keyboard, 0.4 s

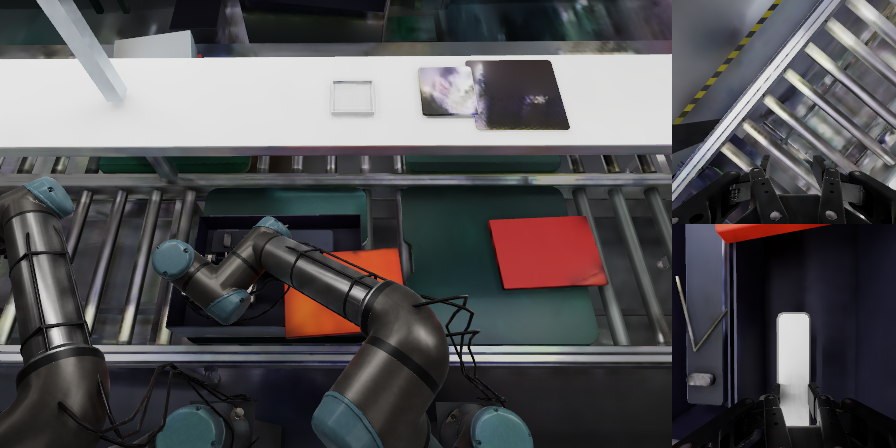R -321 1053 350, 0 99 14, 0 14 -99, 34. L -678 886 360, 0 100 0, -64 0 77, 54. Camera 1153, -2 89 45, 100 2 0

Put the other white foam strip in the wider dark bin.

R> f23 x33
